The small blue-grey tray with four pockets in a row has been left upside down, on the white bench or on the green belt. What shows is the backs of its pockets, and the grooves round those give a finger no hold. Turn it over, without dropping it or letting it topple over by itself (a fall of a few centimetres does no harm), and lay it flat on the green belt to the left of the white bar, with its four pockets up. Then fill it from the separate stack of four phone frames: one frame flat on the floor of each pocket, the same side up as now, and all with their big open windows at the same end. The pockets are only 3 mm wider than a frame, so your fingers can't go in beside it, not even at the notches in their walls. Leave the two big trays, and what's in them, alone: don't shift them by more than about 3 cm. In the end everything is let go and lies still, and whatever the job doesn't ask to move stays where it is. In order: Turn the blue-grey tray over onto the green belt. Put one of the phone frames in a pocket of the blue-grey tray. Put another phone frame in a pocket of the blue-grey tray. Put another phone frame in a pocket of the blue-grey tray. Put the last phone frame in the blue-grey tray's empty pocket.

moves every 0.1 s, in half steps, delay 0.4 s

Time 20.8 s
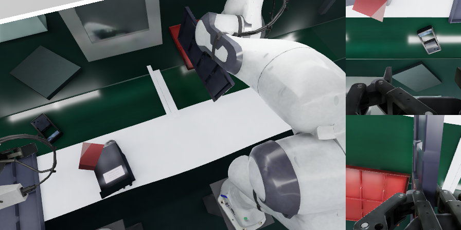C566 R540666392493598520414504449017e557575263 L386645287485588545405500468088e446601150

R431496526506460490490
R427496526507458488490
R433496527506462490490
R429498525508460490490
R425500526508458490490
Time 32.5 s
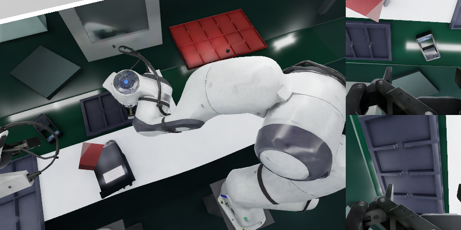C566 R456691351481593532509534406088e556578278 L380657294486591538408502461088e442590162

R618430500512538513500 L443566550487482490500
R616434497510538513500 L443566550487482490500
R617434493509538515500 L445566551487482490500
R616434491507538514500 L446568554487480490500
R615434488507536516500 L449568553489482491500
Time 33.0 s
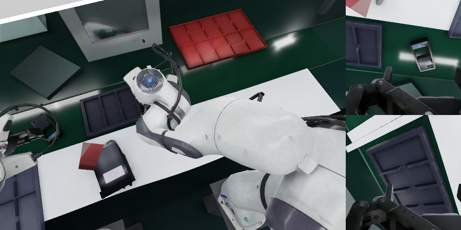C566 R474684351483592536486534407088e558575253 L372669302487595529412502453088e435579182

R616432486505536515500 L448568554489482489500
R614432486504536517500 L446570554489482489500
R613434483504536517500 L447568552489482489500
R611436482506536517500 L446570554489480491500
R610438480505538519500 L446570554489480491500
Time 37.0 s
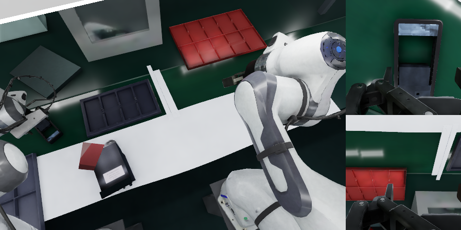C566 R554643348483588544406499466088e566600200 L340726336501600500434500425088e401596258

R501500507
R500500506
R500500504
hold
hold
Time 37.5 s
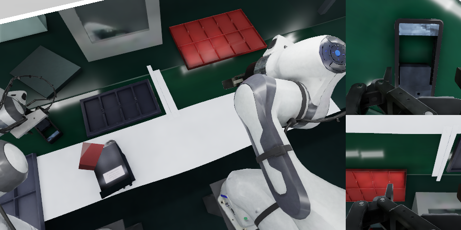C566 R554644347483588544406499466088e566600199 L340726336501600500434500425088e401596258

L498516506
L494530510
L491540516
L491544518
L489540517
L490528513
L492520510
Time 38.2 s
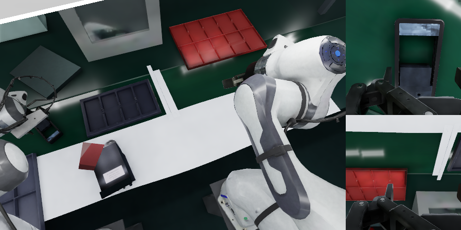C566 R554644347483588545406499466088e566600199 L340728336501600500434500425088e400597259

L495516507
L496518505
L498520506
L498522506
L498518506
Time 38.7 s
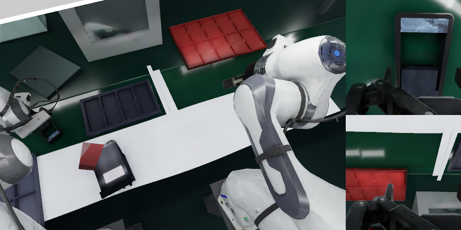C566 R554644347483588545406500466088e566600199 L339734338500600499434500425088e398601262

L497512503
L497506503
L497502503
L499502504
L499502504
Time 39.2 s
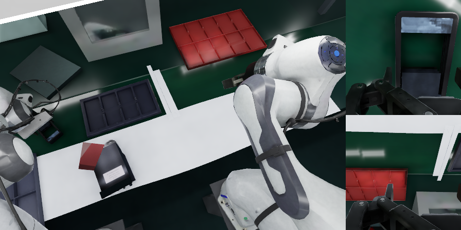C566 R554644347484588545406500466088e566600199 L339737338500600499434500425088e398602263

hold
hold
hold
hold
hold
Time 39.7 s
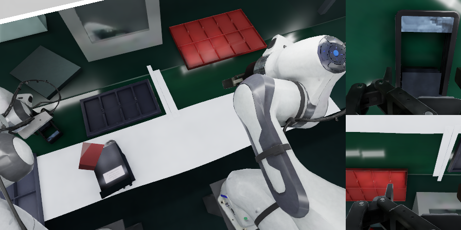C566 R554645348484588544406500466088e566600199 L339737338501600500434500425088e398603263

hold
hold
L500500500500500500462
L500500500500500500462
L500500500500500500463
L501500498500500500473
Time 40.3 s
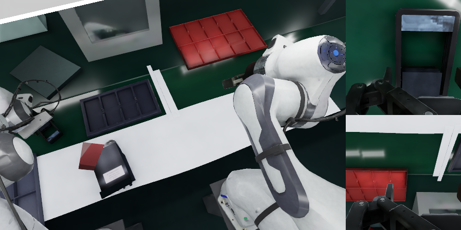C566 R554645348484588544406500466088e566600199 L338737339501600500434500425088e397603264

L501500498500500500473
L501500498500500500473
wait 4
L514458503
L527416507500502500490
L556416516500506500490
L583426519498508499490
L601452517496510500490
L584474501495506502490
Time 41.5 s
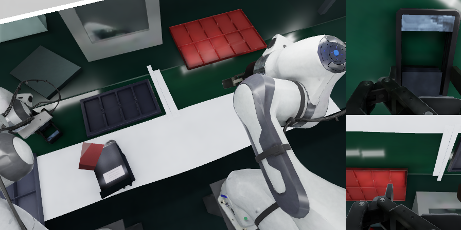C566 R554644348483588544406500466088e566600199 L339736340501600501434501425076e398602263

L582486499494506504490
L581488498494506504490
L587486505496506505490
L569484500495504507490
L570482502497506507490
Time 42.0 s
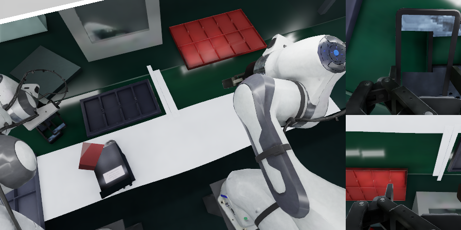C566 R554644348483588544406500466088e566600199 L353728346503600502429503430076e404598261

L572482503497506507490
L581482507497508507490
L565484500497506507490
L568484502497506507490
L570484502497506507490
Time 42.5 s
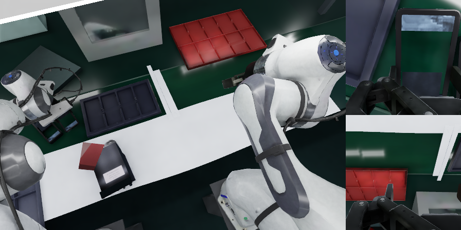C566 R554644348483588544406500466088e566600199 L367728351504600501425504434076e408597262

L579484506497508507490
L564484502496506509490
L566484503496506509490
L569484506498506510490
L578484510499508508490
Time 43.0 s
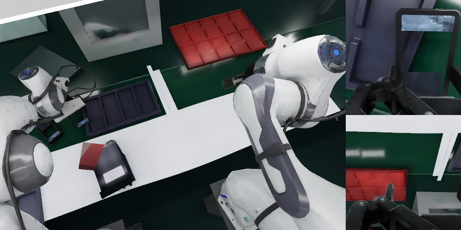C566 R554644348483588544406500466088e566600199 L382728355504600501422504438076e413596263

L561482505499506508490
L562482508499506508490
L565482511499506508490
L573484517499506508490
L559484515499504508490
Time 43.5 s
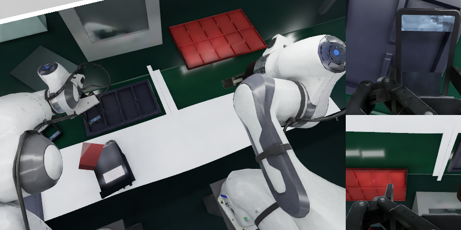C566 R554644348483588544406499466088e566600199 L397728359504600501418504443076e417596264

L560484518498506510490
L563488521498506510490
L572490525496508509490
L556494521496506509490
L558496521496506509490
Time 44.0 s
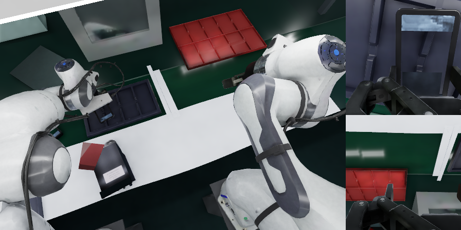C566 R554644348483588544406499466088e566600199 L411727363504600501415504447076e422596265

L561500525496506509490
L570500528496506509490
L555500524496504509490
L559500526496506509490
L562498527496506509490
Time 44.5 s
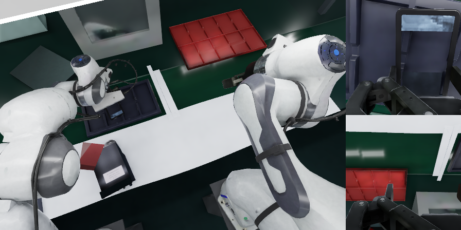C566 R554644348483588544406499466088e566600199 L425726367504600502412504452076e426597266

L572498531496508509490
L554498526496506509490
L558500528498506510490
L562502529498506510490
L565502531498506510490
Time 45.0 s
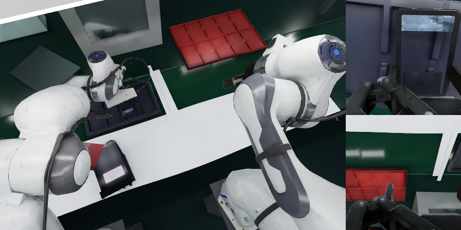C566 R554644348483588544406499466088e566600199 L439726371505600501410505457076e430600269

L556502527497504512490
L544512524497504512490
L530520521497502512490
L521524517498502510490
L516522515498500510490
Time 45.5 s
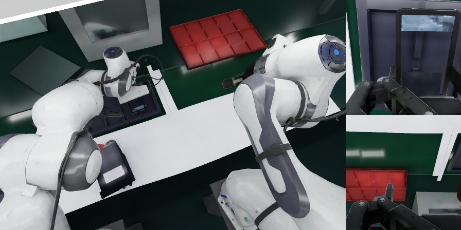C566 R554644348483588544406499466088e566600199 L453726376505600501407505462076e434604272

L512518513498500510490
L510512513498500510490
L509510510500498511490
L509508510500498511490
L508508507500498511490
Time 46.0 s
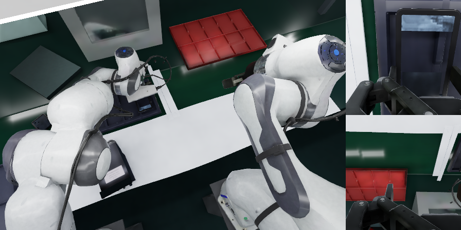C566 R554644348483588544406499466088e566600199 L460731378505600500406505465076e437609275

L507508509500500511490
L501504507500498511490
L497502507500498511490
L495498507500498511490
L494496504500498511490
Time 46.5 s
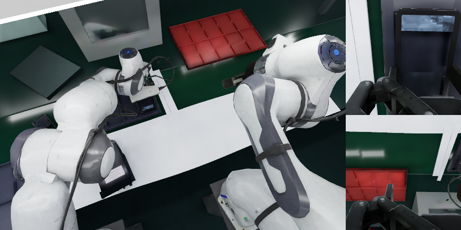C566 R554644348483588544406499466088e566600199 L462733379505600500406504466076e438611276

L494496504500498511490
L495498502498498510490
L495498502499498508490
L497498503500498506490
L497500503
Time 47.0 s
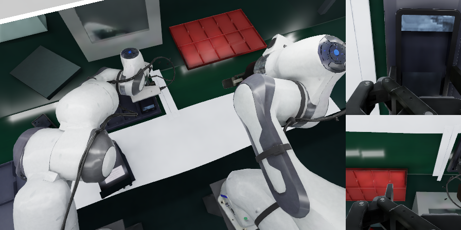C566 R554644348483588544406499466088e566600199 L463733380504600500406504466076e439612277

L496502500
L496502500
L496500499
hold
hold
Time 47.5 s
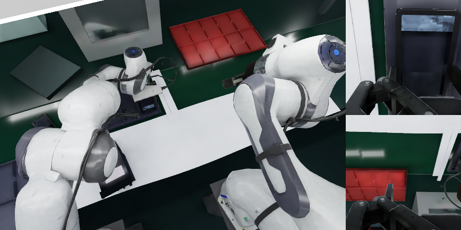C566 R554644348483588544406499466088e566600199 L463733380500600500406500465076e440612277

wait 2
L499508504
L496514505
L494520509
L496524511
L497524514
L498524514
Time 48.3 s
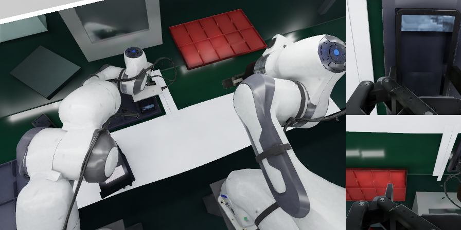C566 R554644348483588544406499466088e566600199 L462734380500600500406500465076e440613277

L498522514
L498518514501500498490
L497512512
L498508510
L500504506
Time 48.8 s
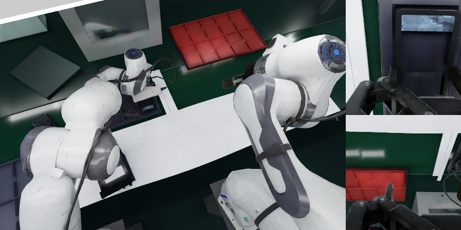C566 R554644348483588544406499466088e566600199 L461737381499600499407499464076e440615279

L500504504
L500502504
L500502504
L500502504
L501504503
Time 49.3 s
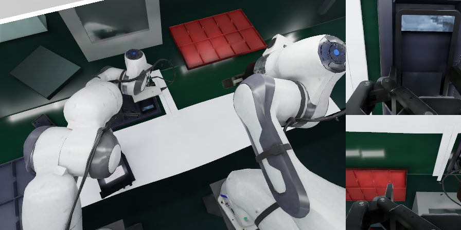C566 R554644348483588544406499466088e566600199 L461738382499600499407499464076e440617280

L499502502
hold
hold
hold
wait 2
L504500500
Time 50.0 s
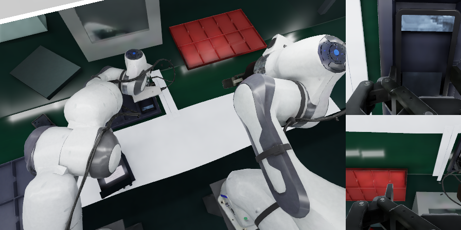C566 R554644348483588544406499466088e566600199 L461739382499600499407499464076e440617280

L504500500
L504500500
L503502499
hold
hold
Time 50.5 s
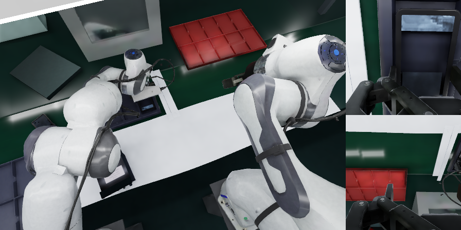C566 R554644348483588544406499466088e566600199 L460739383500600499407500464076e440617280

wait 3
L501498498500500500514
L501498498500500500512
L501500498500500500512
L501500498500500500507
hold
hold
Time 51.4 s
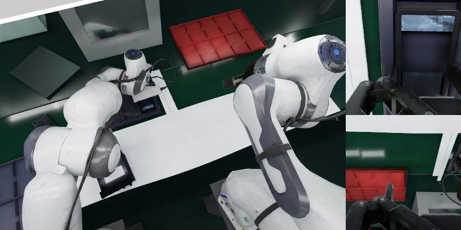C566 R554644348483588544406499466088e566600199 L461739383500600499407500464081e440617280

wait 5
L490456494
L478414491500498500500
L450412480500494500500
L423426462497490501500
L403452446496488500500
L421476449496492500500
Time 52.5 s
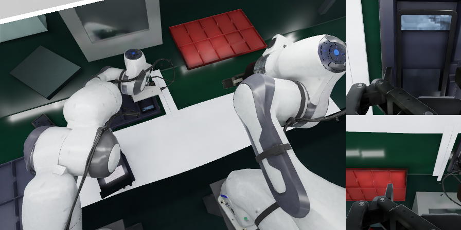C566 R554644348483588544406500466088e566600199 L461737384500600500407501464088e439616279

L423488450497492501500
L424492452499492502500
L418492452499490502500
L435488459500492500500
L430484459500492500500
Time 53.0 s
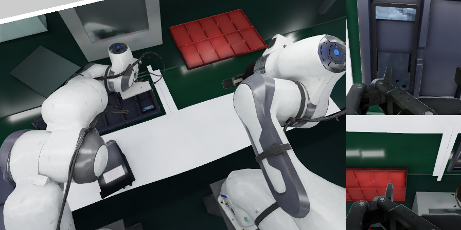C566 R554644348483588544406500466088e566600199 L447728380501600500409501459088e434608275

L425484457500492500500
L416484453500490500500
L432486460500492500500
L430484459500492500500
L428484458499492502500
